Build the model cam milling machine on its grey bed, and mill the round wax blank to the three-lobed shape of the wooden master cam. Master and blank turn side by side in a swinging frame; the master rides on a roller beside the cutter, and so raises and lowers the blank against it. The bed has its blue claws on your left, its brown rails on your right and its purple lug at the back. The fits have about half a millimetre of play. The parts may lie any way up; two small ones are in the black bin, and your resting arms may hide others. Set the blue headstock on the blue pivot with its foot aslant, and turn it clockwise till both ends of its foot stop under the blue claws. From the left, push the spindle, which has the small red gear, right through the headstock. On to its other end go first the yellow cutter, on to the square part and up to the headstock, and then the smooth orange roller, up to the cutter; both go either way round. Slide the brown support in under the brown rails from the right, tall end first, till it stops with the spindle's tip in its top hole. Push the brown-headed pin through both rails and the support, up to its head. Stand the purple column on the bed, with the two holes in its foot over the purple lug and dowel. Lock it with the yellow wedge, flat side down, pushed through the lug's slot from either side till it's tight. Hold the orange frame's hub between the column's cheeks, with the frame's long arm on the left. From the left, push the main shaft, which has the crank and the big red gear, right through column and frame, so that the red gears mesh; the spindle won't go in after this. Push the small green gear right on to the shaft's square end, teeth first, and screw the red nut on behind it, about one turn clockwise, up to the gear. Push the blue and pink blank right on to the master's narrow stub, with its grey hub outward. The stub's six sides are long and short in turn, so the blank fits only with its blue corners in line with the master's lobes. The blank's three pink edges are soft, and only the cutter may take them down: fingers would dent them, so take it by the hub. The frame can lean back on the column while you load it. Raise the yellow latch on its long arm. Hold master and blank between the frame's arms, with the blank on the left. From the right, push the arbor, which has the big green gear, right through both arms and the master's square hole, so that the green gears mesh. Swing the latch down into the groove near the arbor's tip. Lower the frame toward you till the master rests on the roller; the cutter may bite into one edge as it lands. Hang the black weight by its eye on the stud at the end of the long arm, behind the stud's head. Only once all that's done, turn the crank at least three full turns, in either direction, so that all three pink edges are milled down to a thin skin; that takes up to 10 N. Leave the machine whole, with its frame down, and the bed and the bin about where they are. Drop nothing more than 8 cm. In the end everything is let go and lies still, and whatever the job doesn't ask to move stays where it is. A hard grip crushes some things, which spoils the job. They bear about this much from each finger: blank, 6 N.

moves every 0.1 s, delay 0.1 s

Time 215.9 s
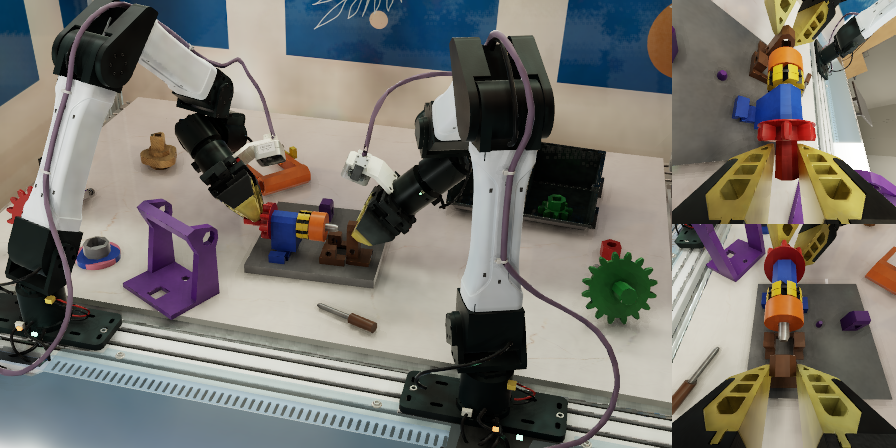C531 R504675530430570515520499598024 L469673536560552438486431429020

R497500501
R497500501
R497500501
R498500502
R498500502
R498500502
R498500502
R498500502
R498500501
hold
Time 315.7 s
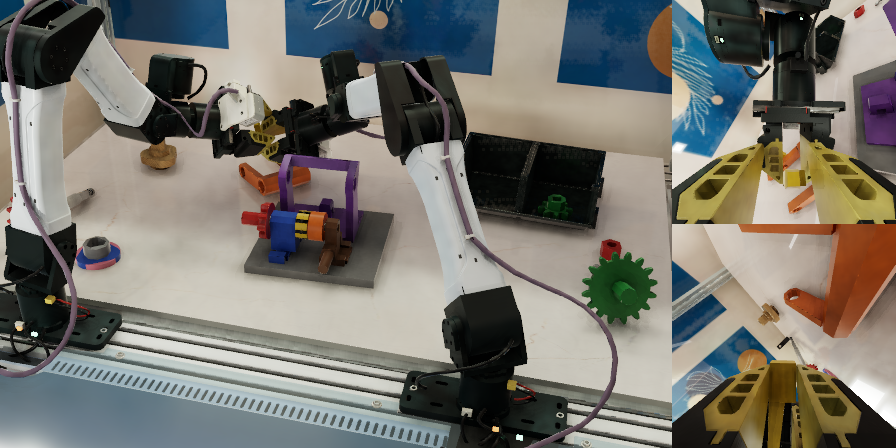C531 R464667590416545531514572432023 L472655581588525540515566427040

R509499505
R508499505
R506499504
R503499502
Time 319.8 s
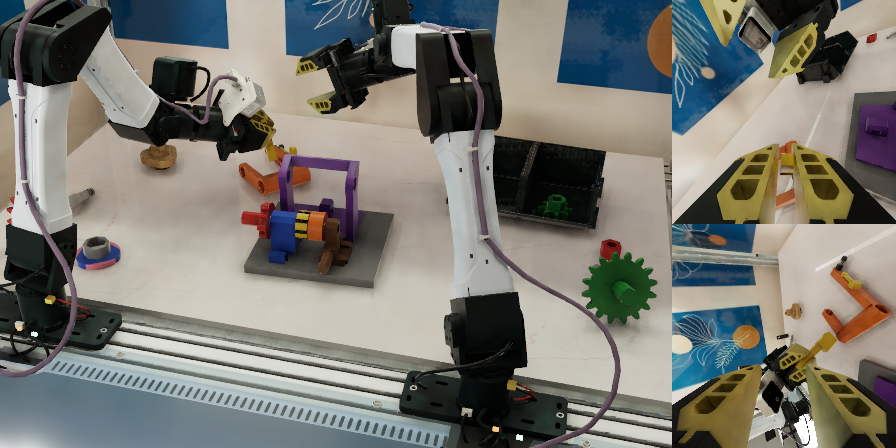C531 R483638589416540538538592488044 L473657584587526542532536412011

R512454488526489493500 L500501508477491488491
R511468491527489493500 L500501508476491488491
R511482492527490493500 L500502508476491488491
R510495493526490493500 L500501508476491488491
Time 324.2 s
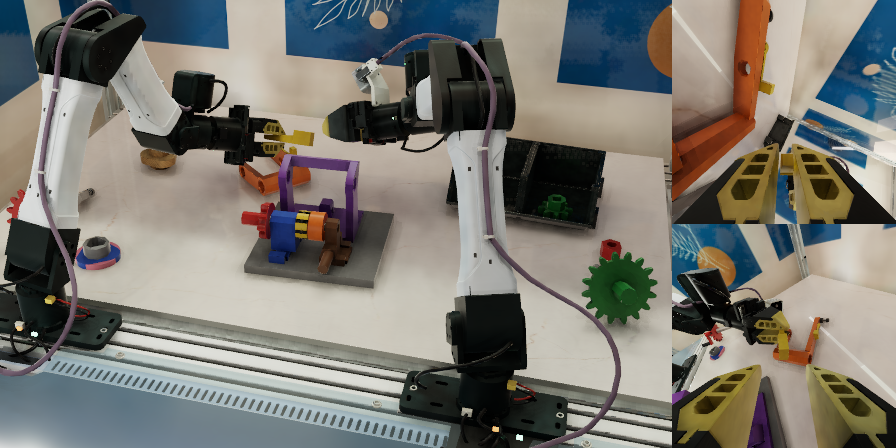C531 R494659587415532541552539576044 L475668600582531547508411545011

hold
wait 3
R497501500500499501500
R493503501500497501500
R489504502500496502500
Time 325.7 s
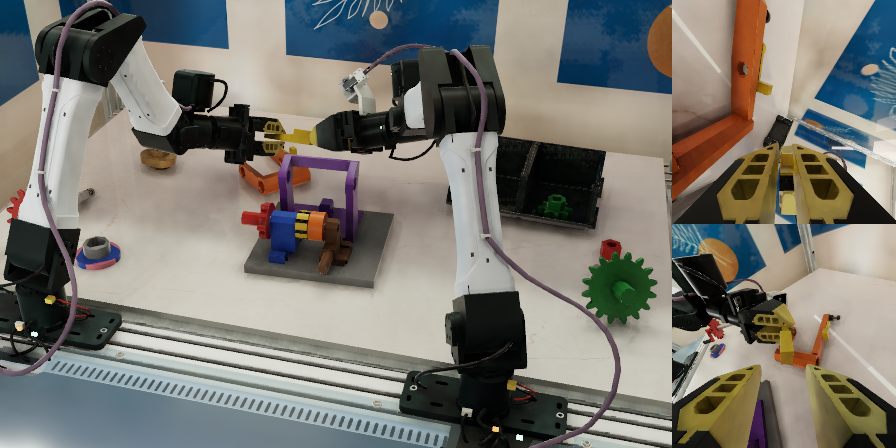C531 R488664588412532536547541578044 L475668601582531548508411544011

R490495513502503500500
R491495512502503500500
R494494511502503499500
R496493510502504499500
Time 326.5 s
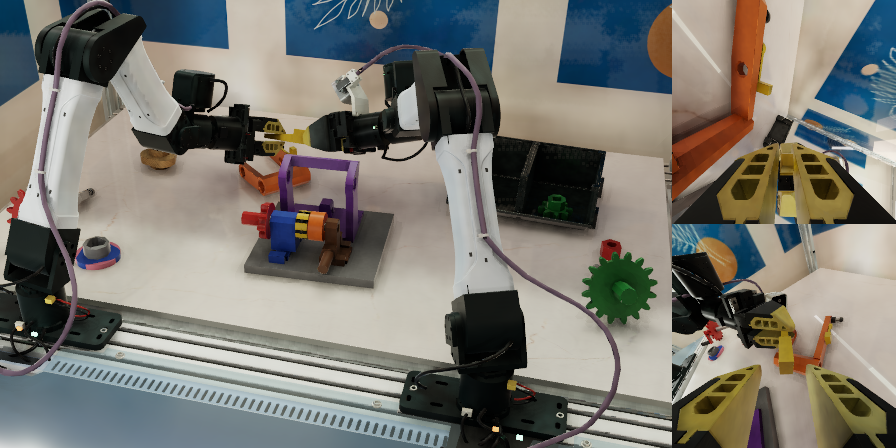C531 R485664590412532537547541578044 L475668601582531548508411544011

R499496505
R500500503
hold
hold
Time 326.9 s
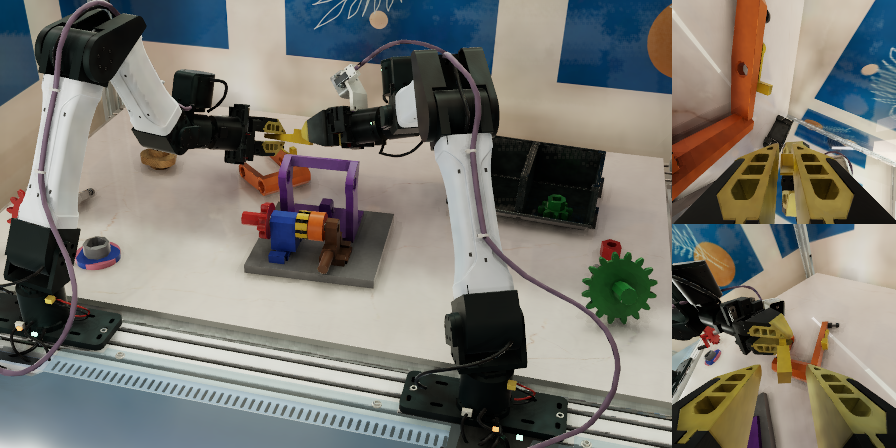C531 R485662591413531539549540577044 L475668601582531548508411544011

hold
hold
R500500499500500500460
R500499500500500500460
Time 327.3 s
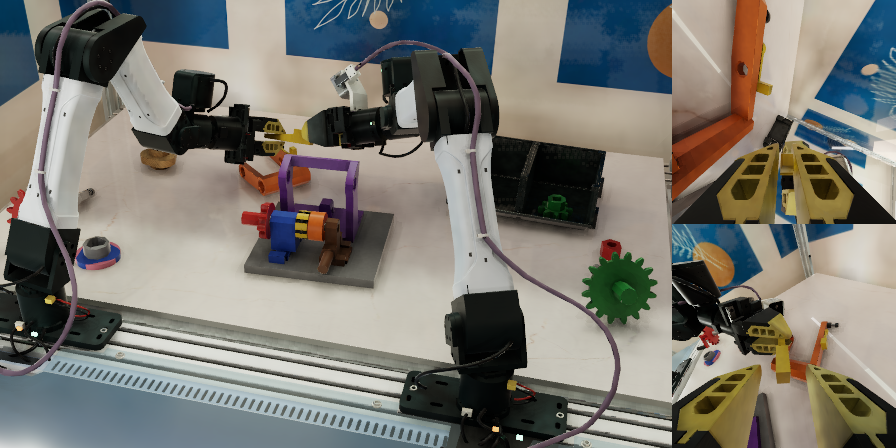C531 R485663592413531539549540577033 L475668601582531548508411544011

R500499500500500500477
R500500500500500500488
R500500499500500500488
R500499499500500500488
L500500500500500500522
L500500500500500500522
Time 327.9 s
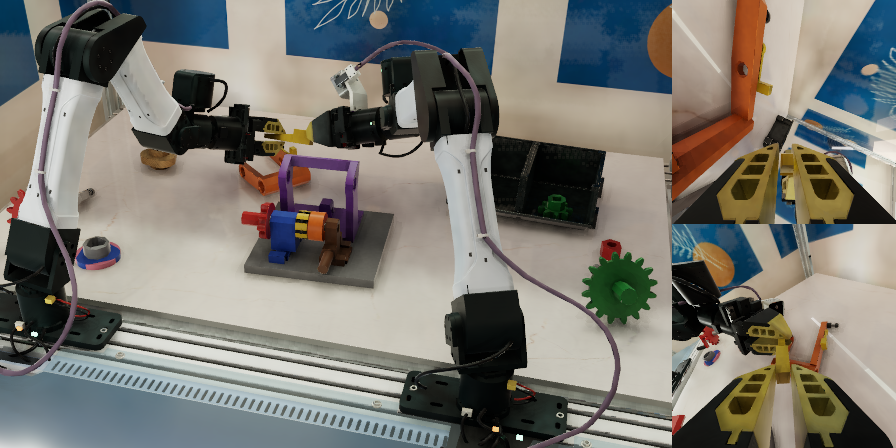C531 R485663592413531539549540577013 L475668601582531548508411544014

L500500500500500500516
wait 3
L488494493501501500500
L477488485
L472486480502502501500
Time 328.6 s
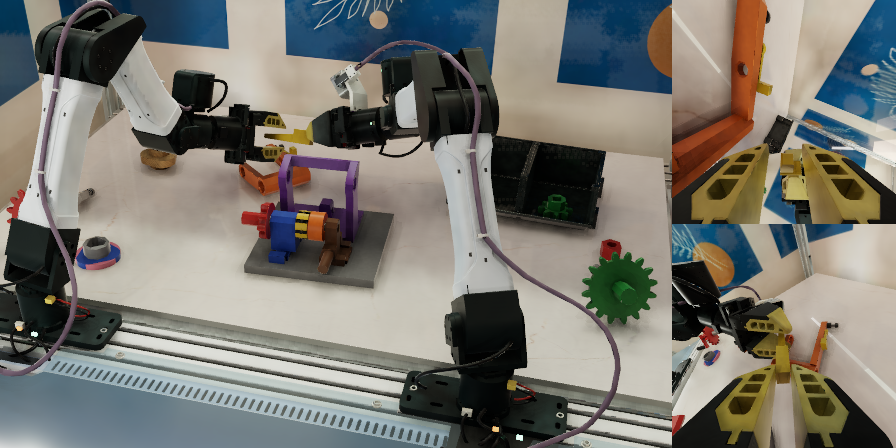C531 R485663592414531540550540577013 L474668600582532548508411545031

L467481477506504505500
L468478477509507509500
R508497492500498499490 L474479481512508514500
R516493485501497498490 L480483486514509517500
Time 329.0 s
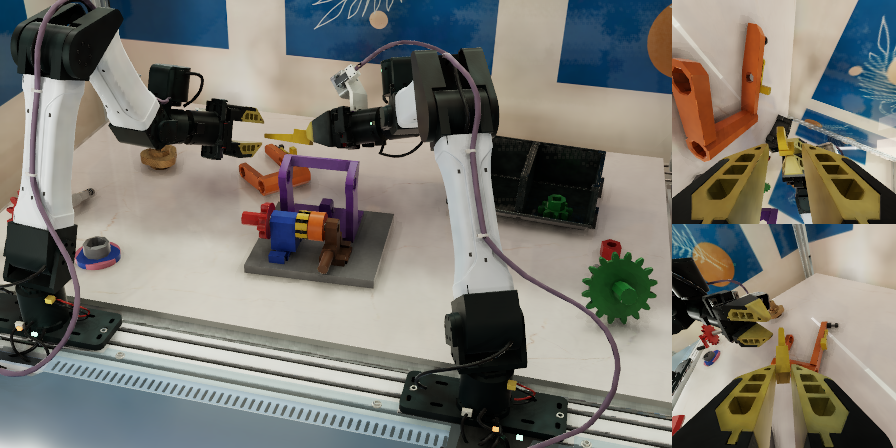C531 R485663591414531539550540577013 L464662598580532550512409539031

R520492482503496497490 L484487488515510519500
R521484482505494497490 L484487490516510520500
R524478484509493498490 L483483491517511521500
R525478482510491498490 L482480490518511521500
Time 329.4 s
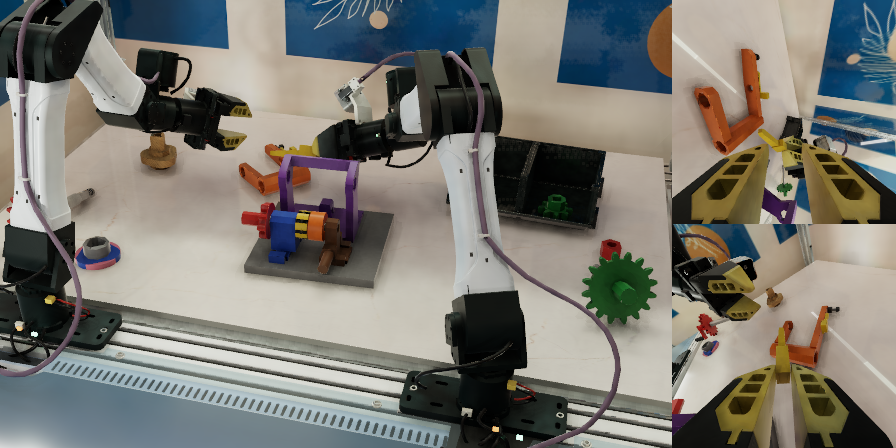C531 R488668587414535537550539577013 L459659597578538550530408524031

R525484477509490498490 L482482487517512521500
R524488474509489498490 L481485484516512521500
R524489471509489498490 L480487482515512522500
R523487471509489499490 L480486481515512521500
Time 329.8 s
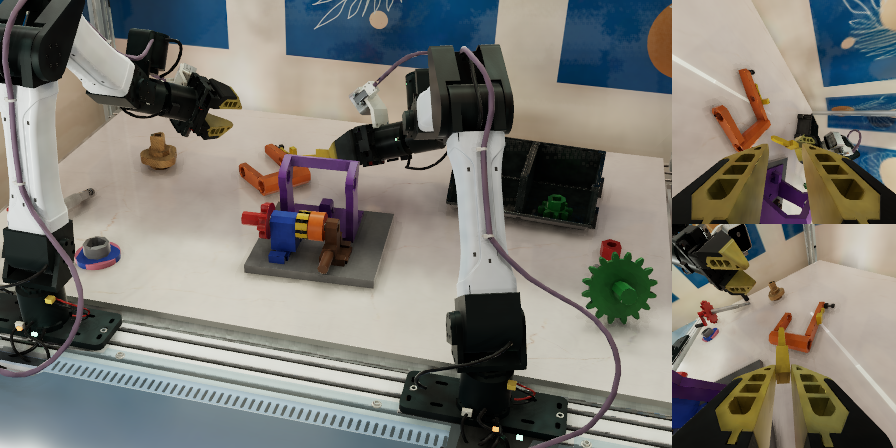C531 R495669583414537535547532582013 L455654595575544550548412505031

R523484471510489500490 L480485480515513521500
R522483471510489501490 L479485479515513521500
R521482469510489501490 L479486477514514521500
R521482468510489502490 L478486475514515521500
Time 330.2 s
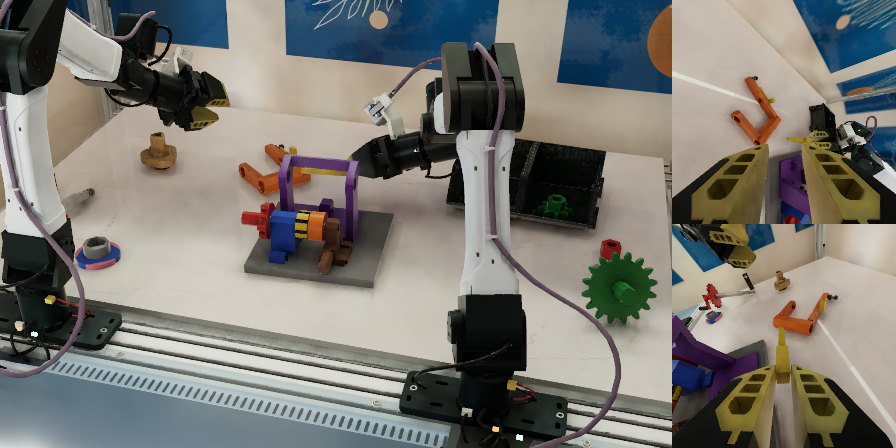C531 R503671576413538531542524588013 L450650591571550549564425483031

R520481467510489503490 L479486472514515521500
R519481467510489504490 L479486470513516521500
R518481466510490505490 L479486468513517520500
R517480465510491506490 L479486467512517520500
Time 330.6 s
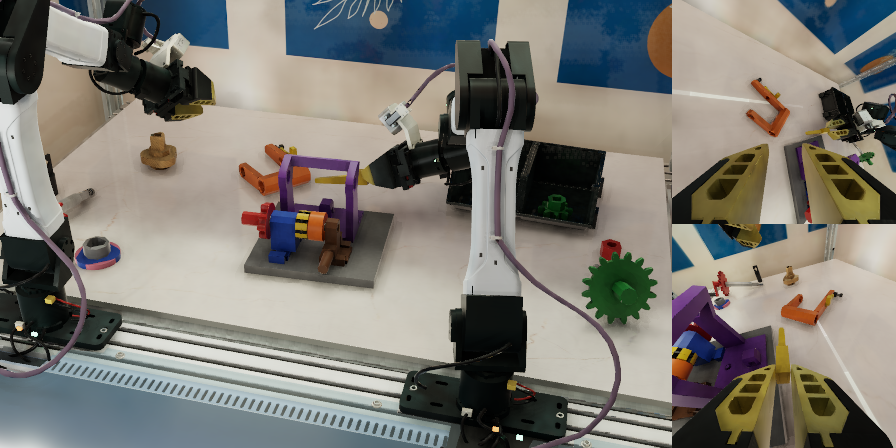C531 R509671570412537528537517591013 L445646587569555547572440466031

R517478464510491507490 L479488465511517519500
R516476465511492507490 L480488462511518519500
R516475466511493508490 L480488460511519519500
R515475465511493509490 L480488458510519518500
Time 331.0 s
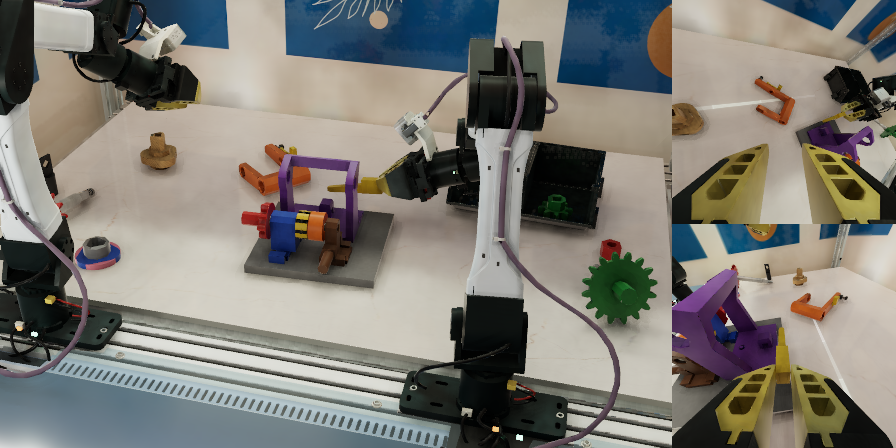C531 R514671562410534527531509595013 L440642580566561545574458448031

R513483468510494510490 L481488456510520518500
R511491470508495510490 L482489455509521517500
R507501477505496509490 L483490454508520516500
R503505485504497509490 L485492456506519514500
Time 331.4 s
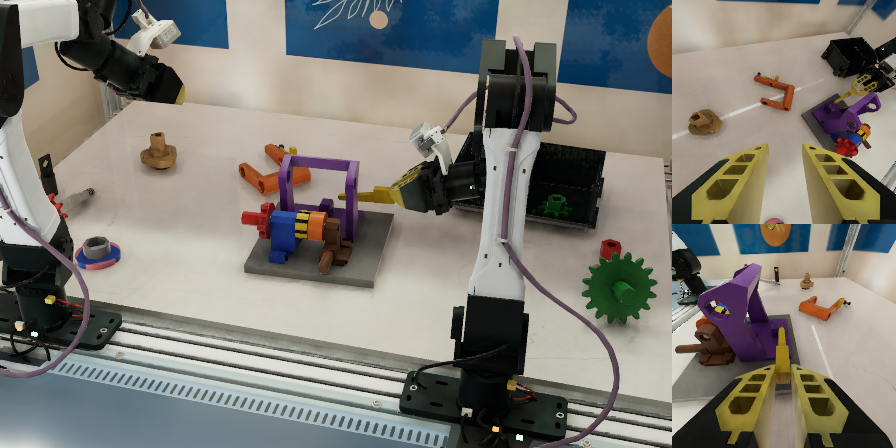C531 R518672555408530526527501596013 L435638571563566542569478431031

R501508491502498508490 L487494459504516512500
R500511493499499508490 L490495463503515510500
R499509495498499508490 L492496466502513508500
R499505495498499507490 L493496468502511507500
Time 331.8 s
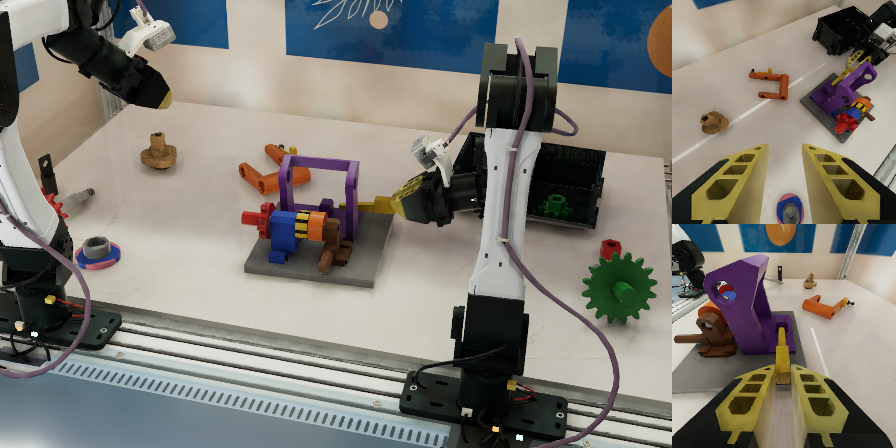C531 R519676554408528525526497597013 L432636564561570538559491420031

R498503495497499507490 L493496471501509506500
R497502494496499508490 L494496474500508504500
R497503495496499507490 L495496476500507504500
R497504497496499506490 L496496476500507504500
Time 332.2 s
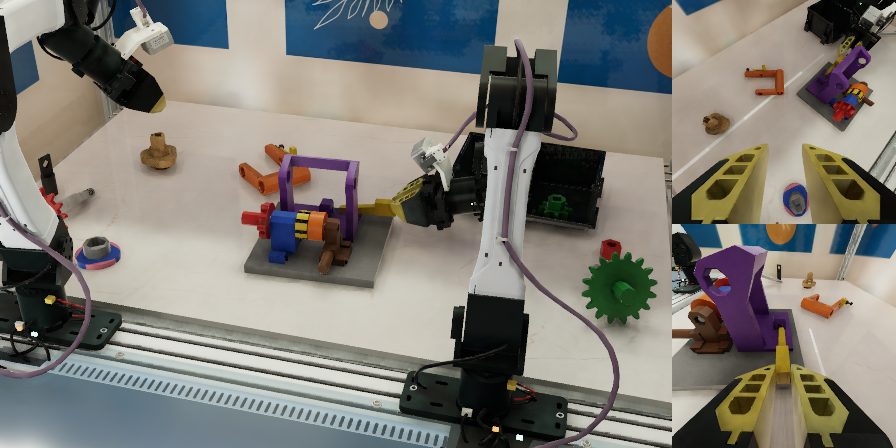C531 R519677555408528526526495596013 L431635560560572535552498415031

R496505498496499506490 L497496476500508504500
R496504497496499506490 L498495478500507503500
R496502496496498506490 L498497480499505501500
R496500495495498506490 L499498481498503501500
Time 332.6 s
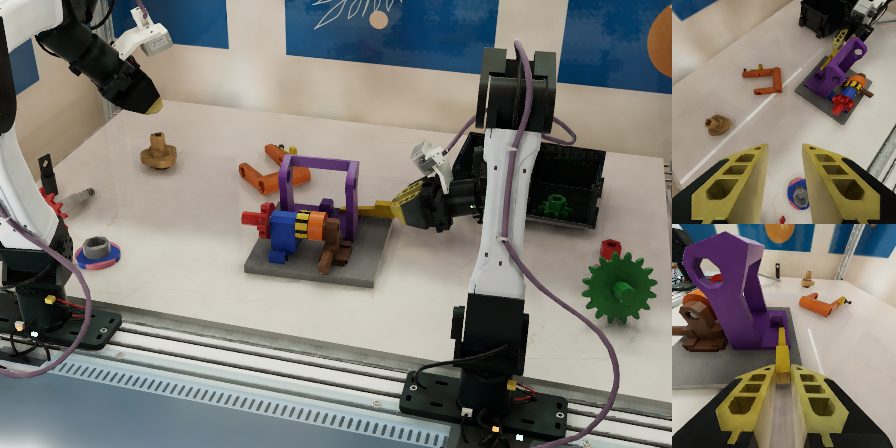C531 R519679556408528527526494596013 L431635558560573534548502412031

R496500494495498506490 L499498482497502500500
R496500495495498505490 L499498482497502500500
R496500495496498505490 L499498482497502500500
R497499495496499505490 L499498484497501500500
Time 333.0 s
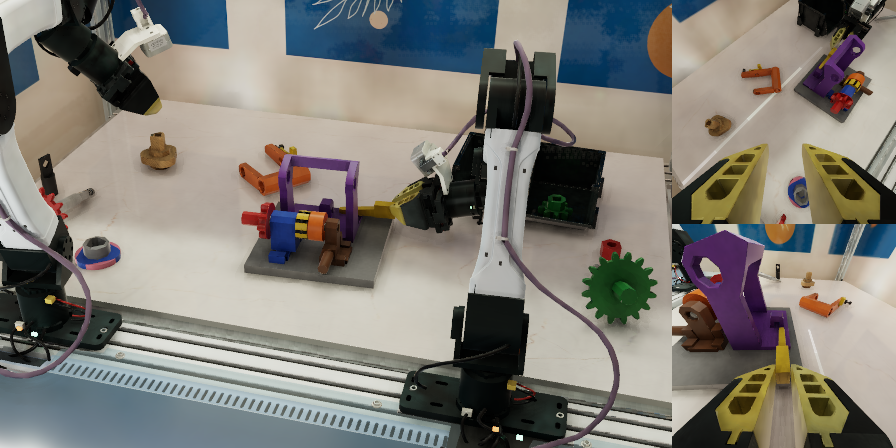C531 R519679556407527527526494596013 L430634557560573534547502412031

R497498495496499504490 L500500488497501499500
R498498496497499503490 L500502493497501499500
R499498497498499502490 L500502497
R500498499 L501501499
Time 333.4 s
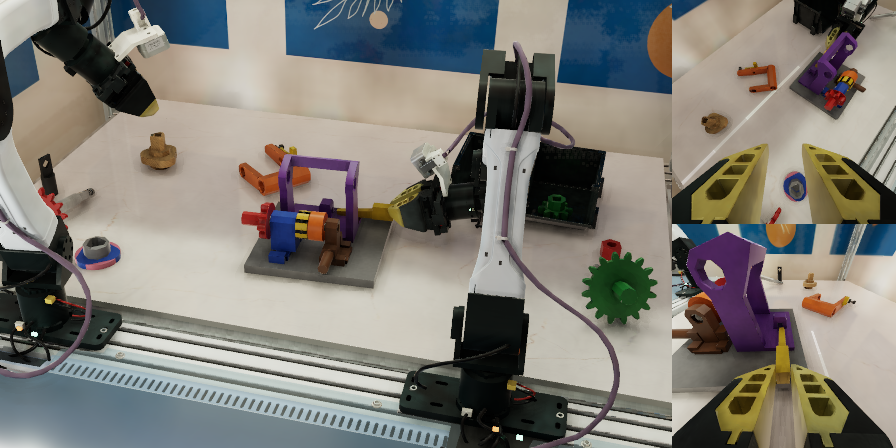C531 R518679554406525525525499597013 L430634554559574532546501411031

R500497501
R501497501 L502500500
R501498502
R501498501
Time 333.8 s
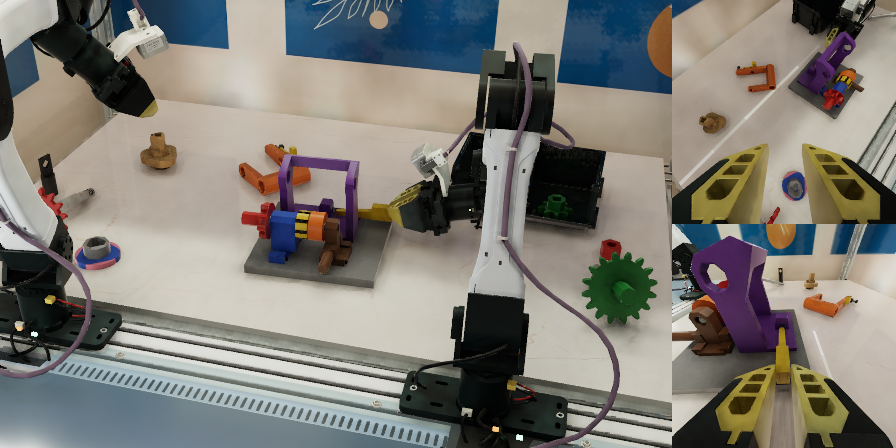C531 R518679554406524524525500597013 L430634554560574531546500411031

hold
hold
L500502501
L500502501
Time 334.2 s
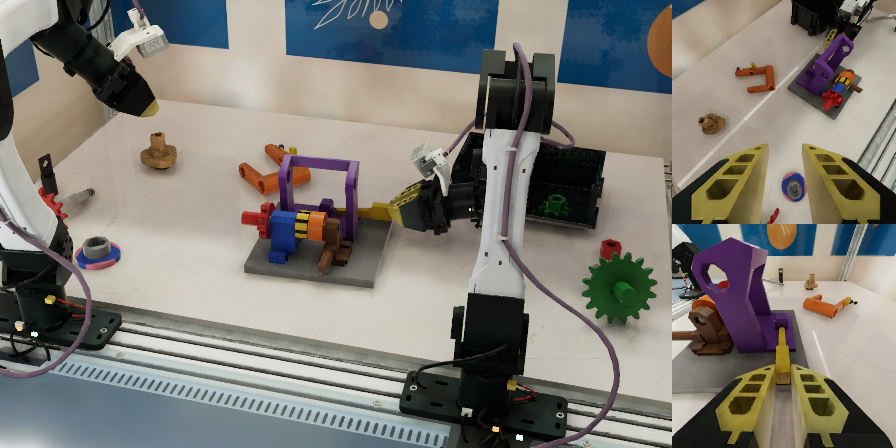C531 R518679554406524524525499597013 L430634553561573531546500411031

L500502501
L500501501
L500502501
L500501501
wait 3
R498500501
R496501501
R496501501
R496501500
R495502499
R495502498
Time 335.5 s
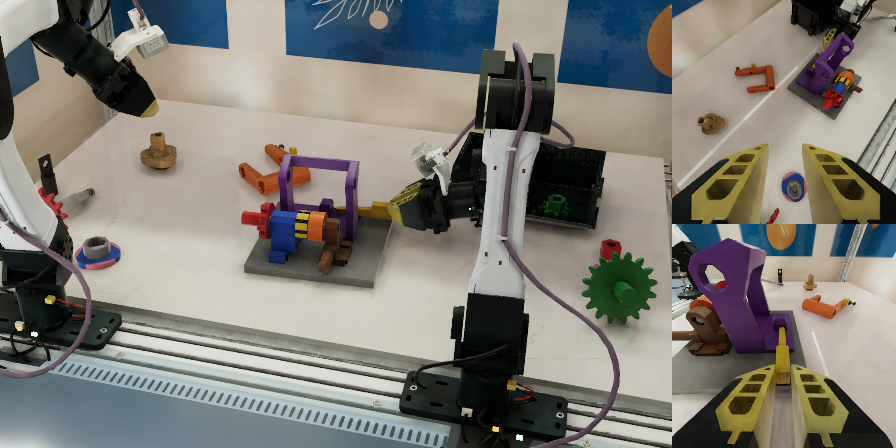C531 R518679555406524525525498597013 L430634554561573531546500411031

R495502498
R496502498
R497501499
hold
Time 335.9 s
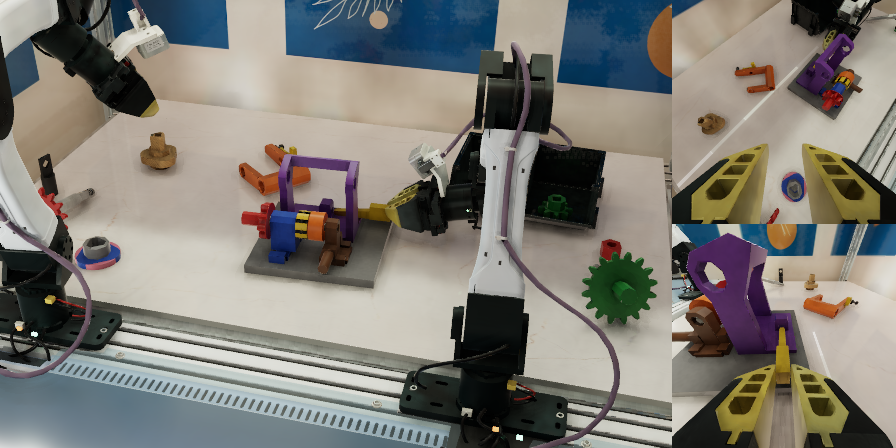C531 R517679555406524524525499597013 L430634554561573531546500411031

hold
hold
hold
R499499500
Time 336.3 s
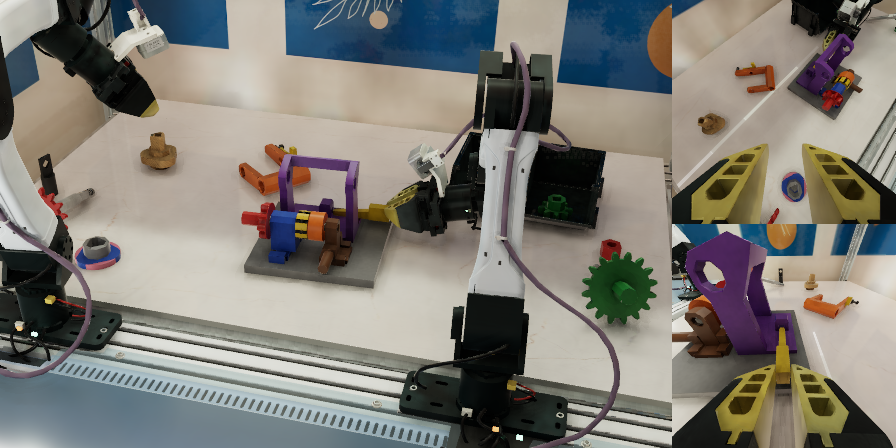C531 R516679555406524524525499597013 L430634554561573531546500411031

R499499501
R498499501
R499499501
R499499501
hold
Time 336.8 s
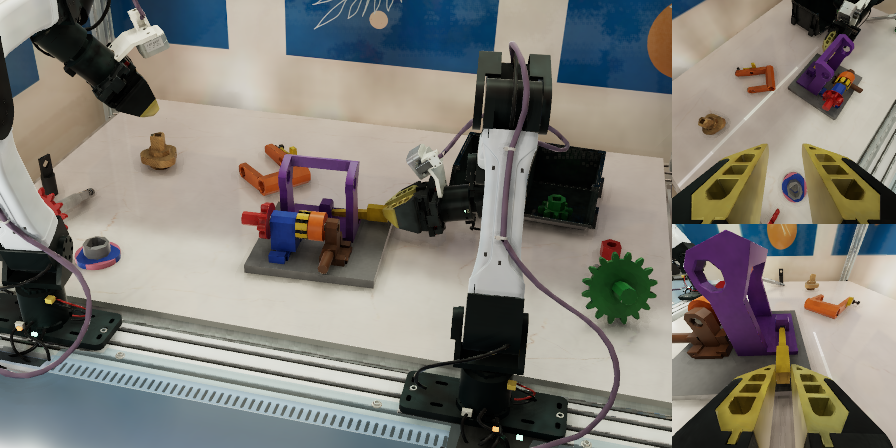C531 R516679555406524524525500597013 L430634554561573531546500411031

R499498501
R499499501
R499498501
R498498501
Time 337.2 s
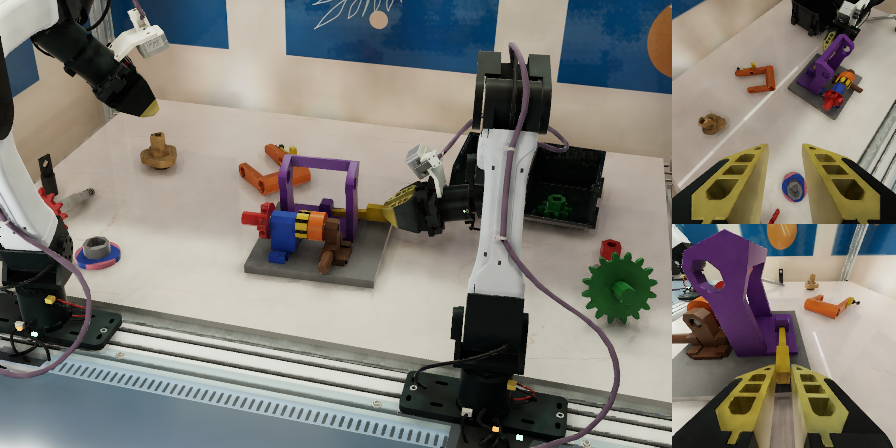C531 R515679555406524524525500597013 L430634554561573531546500411031

R498499501
R497499501
R496498502
R493498502
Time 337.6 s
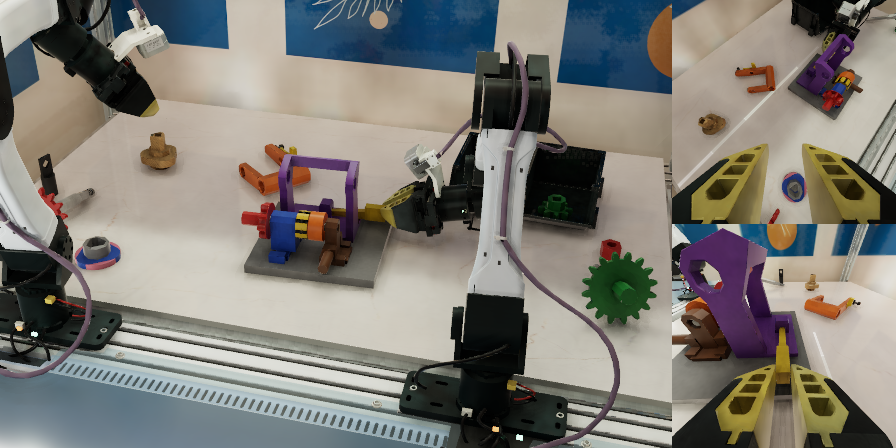C531 R514679555406523524525500597013 L430634554561573531546500411031

R490498502501499499490
R492498502
R490498502
R489498502
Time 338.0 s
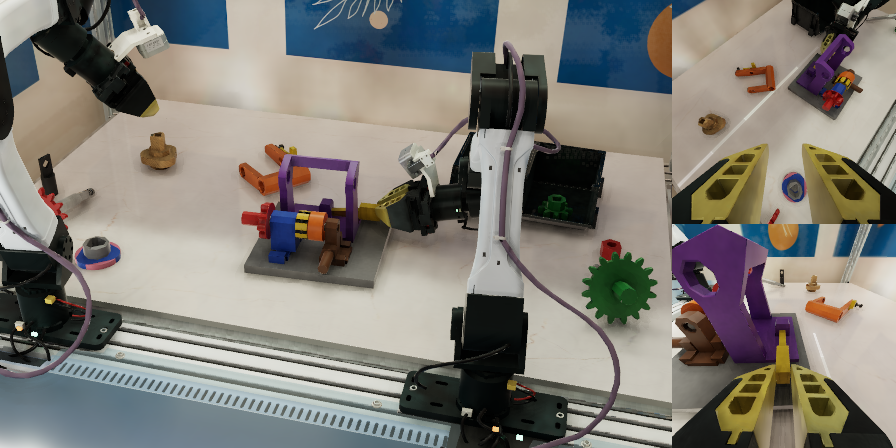C531 R512679555406523523524499597013 L430634554561573531546500411031

R491499501
R490498502
R489499502
R488499502
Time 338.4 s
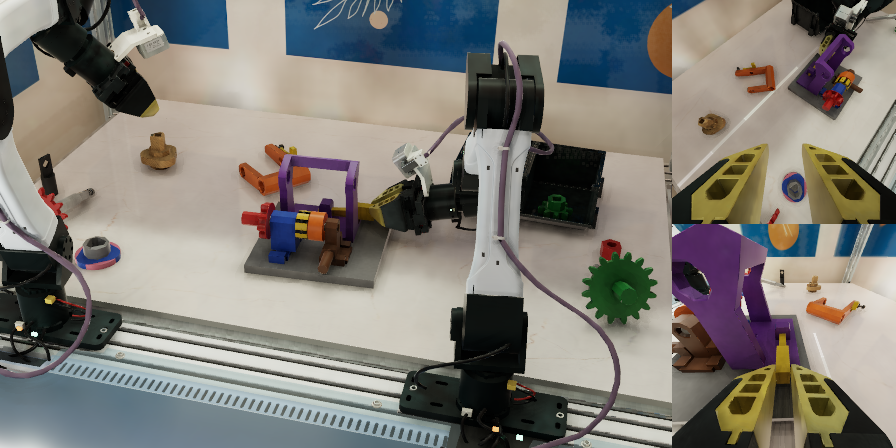C531 R509679556406523523524499597013 L430634554561573531546500411031

R488499502
R490499502
R492499501
R493500501
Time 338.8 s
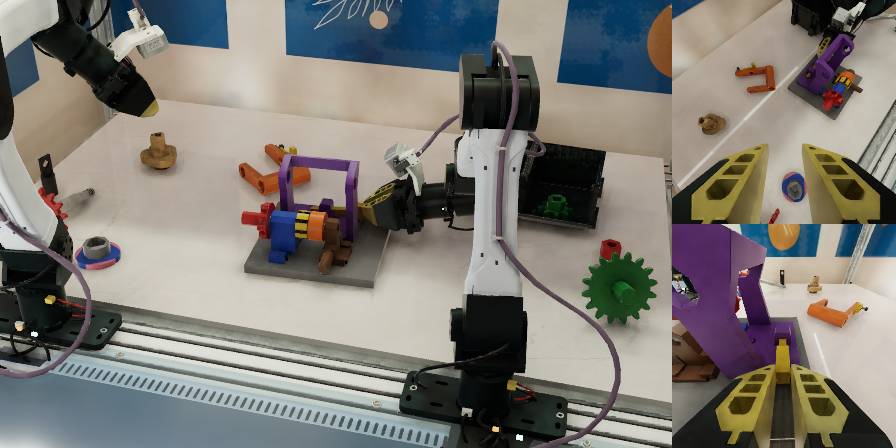C531 R507679557406523523524499597013 L430634554561573531546500411031

R493500501
R494500501
R495500501
R492498499501498500490
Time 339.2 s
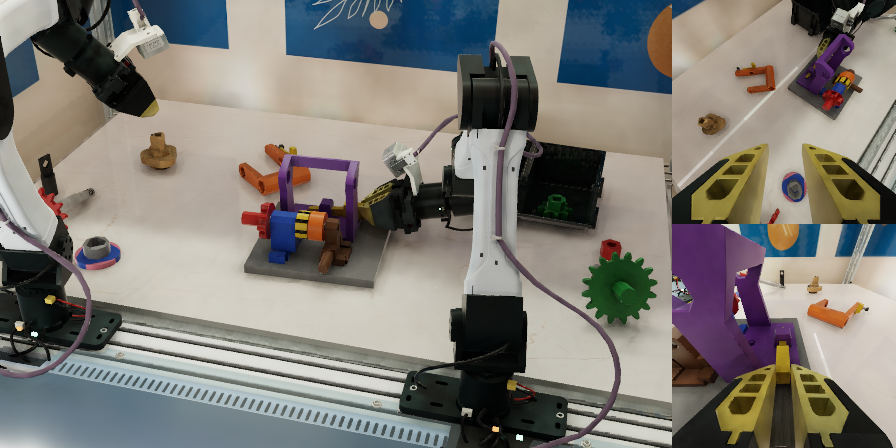C531 R506679557406523523524499597013 L430634554561573531546500411031

R488496498501497500490
R485495496502496501490
R482494495502494502490
R479492494503493502490
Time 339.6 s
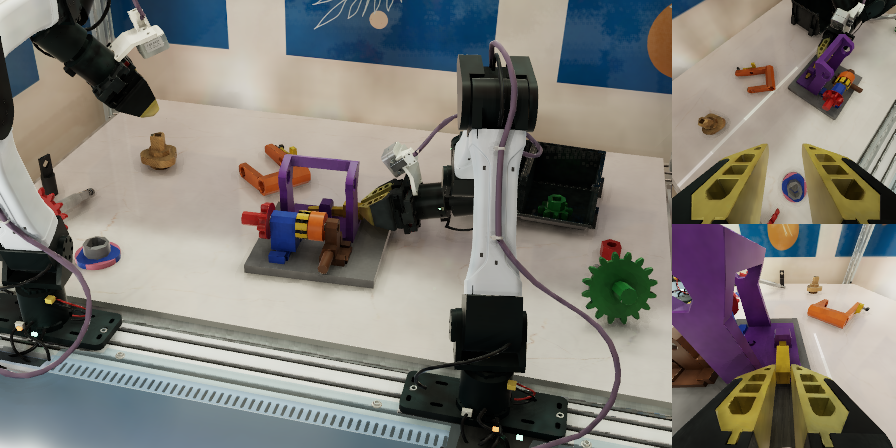C531 R506679557406523523524499597013 L430634554561573531546500411031

R479492493502493503490
R476490492503492503490
R473489490503490504490
R470487489504489505490
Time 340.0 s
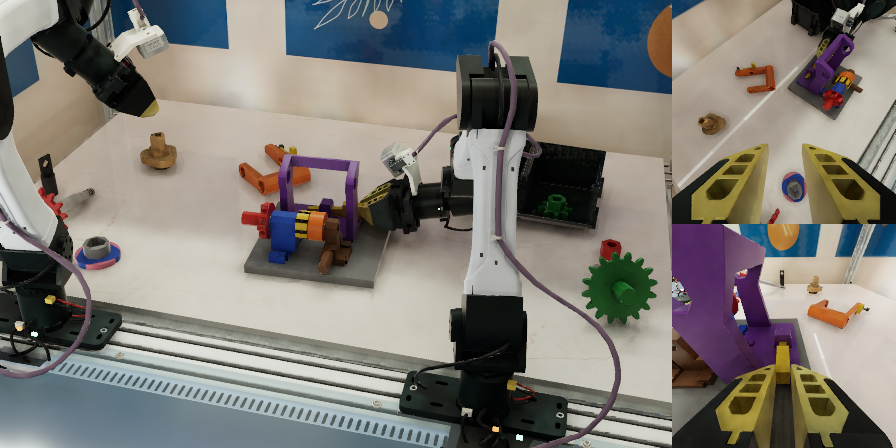C531 R506679557406523523524499597013 L430634554561573531546500411031

R467485487504488505490
R464484486505486506490
R463484485505486506490
R463484485505486506490
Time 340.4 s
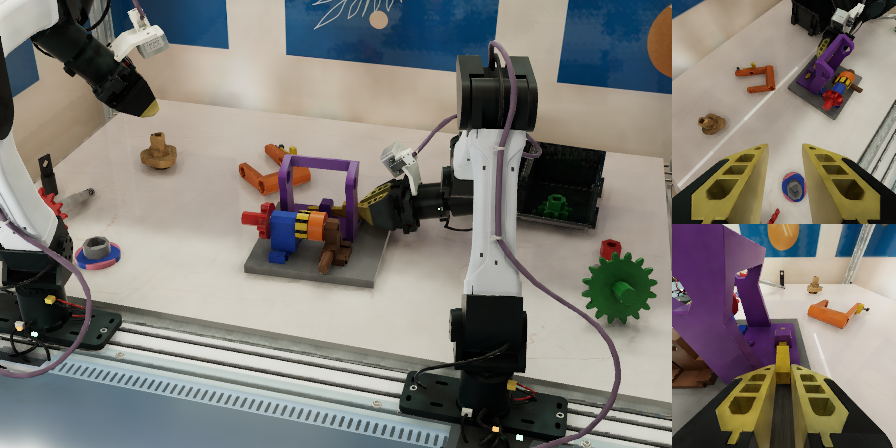C531 R506679557406523524524499597013 L430634554561573531546500411031

R463484485505486506490
R467485487504487505490
R470487488504489505490
R474488490503490504490
R477490491503491503490
R480491493502493503490
R481492493502493502490
R484493494502494502490
R487495496501495501490
R489496497501496501490
R492497498501497500490
R494498499500498500490
R496499500500499499490
R498500501
R497500501
R497499501
R497499501
R497499501
R497499501
R497499501
R497499501
R497499501
R499500501500500500516
R500500500500500500516
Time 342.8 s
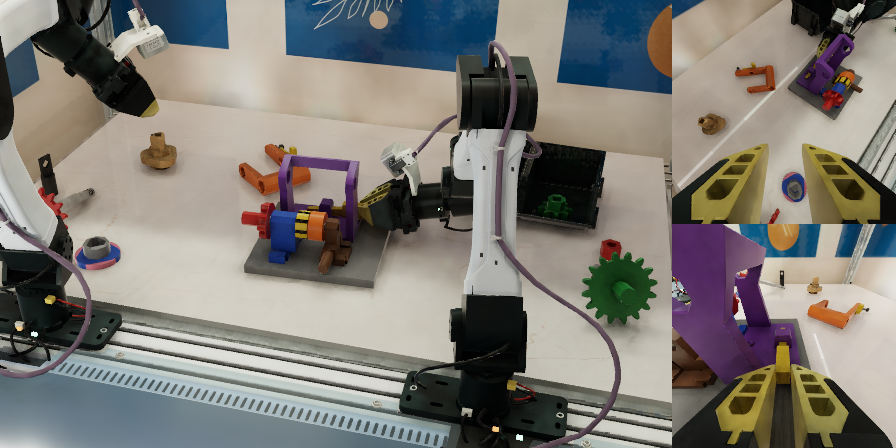C531 R506679557406523524524499597014 L430634554561573531546500411031

R500501499500500500513
R500501500
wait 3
R506498500 L503505504495497500500
R512495499 L506509507489495501500
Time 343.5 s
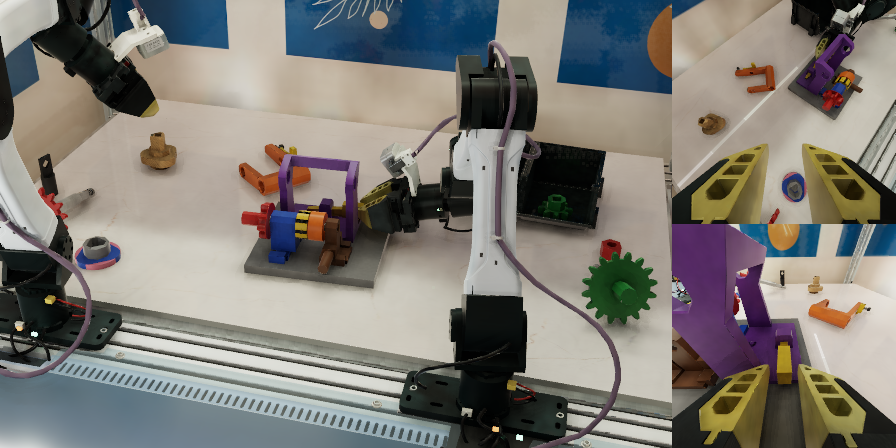C531 R505680556406523523524499597027 L430634554561573531546500411031

R519490501501501498500 L506509511487491501500
R525484504502502497500 L506503514488489501500
R531475506502504494500 L506496517489486502500
R533471504501506492500 L506494520488484503500
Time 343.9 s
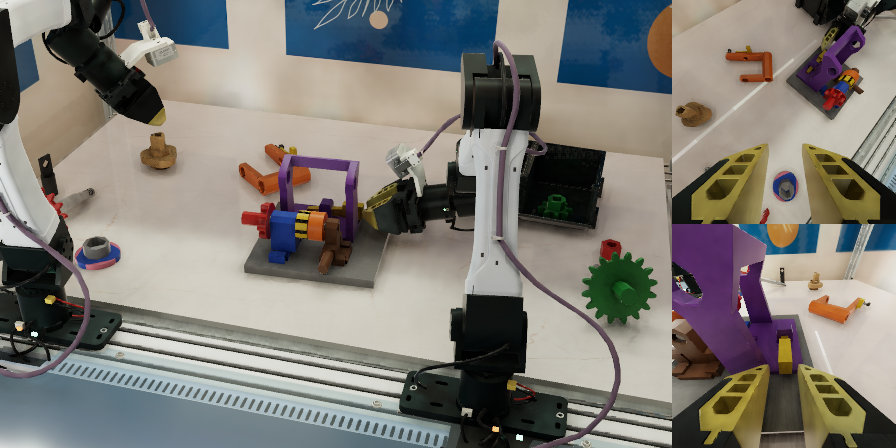C531 R509679556406525524524500597027 L432639557557579524552488415031

R532469500498508491500 L507498520486481503500
R531472497496510490500 L507501519484480504500
R530475496493511489500 L507504518484478505500
R530476496491512489500 L507504519484478506500
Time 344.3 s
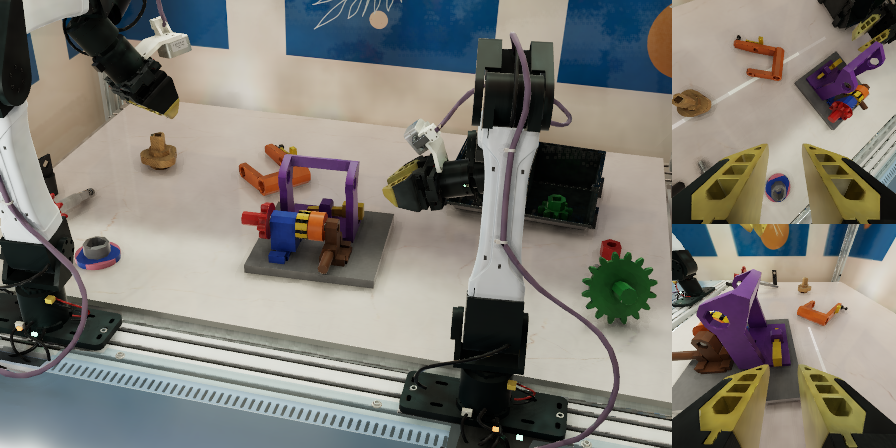C531 R517669556409530530531499595027 L435641564551583522564480426031

R529477495491512489500 L507506517484477506500
R528477495491513489500 L507507517485476507500
R528477493491513490500 L508509516485476507500
R528477491491513490500 L509509516486475508500
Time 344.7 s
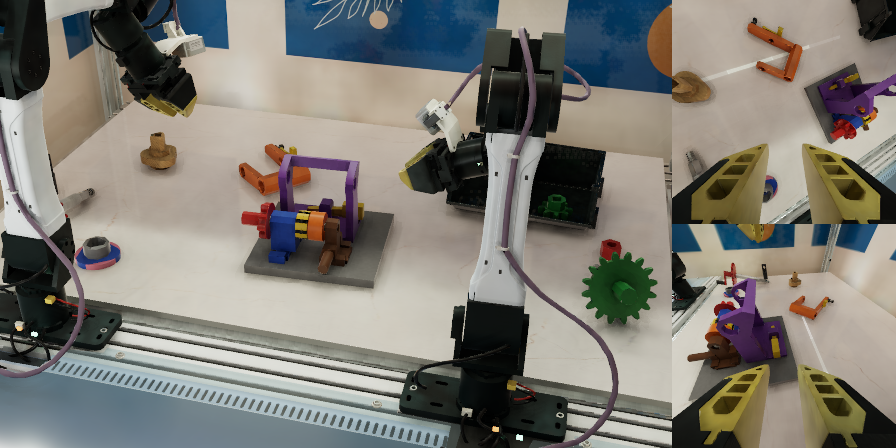C531 R524660554416540537541501591027 L439645572541589518580474446031

R528478489491514490500 L510510516487475508500
R527479487491514490500 L510511515488474509500
R527479485492514490500 L510513515489474509500
R527480484491514490500 L510514515489473510500
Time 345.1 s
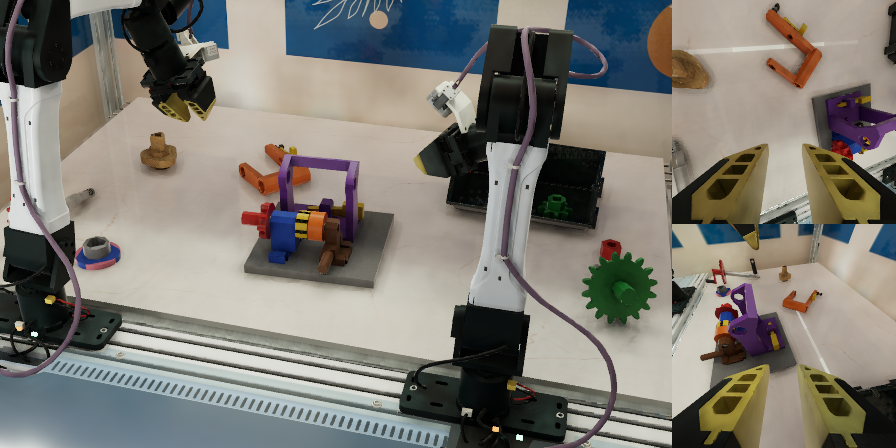C531 R530652550424548544551502586027 L444650578531594515591475467031

R527482481491514490500 L510516514490473510500
R526483480491514490500 L510516514491473511500
R525482478491514490500 L511518512493473511500
R525482477491514491500 L511518512494473512500
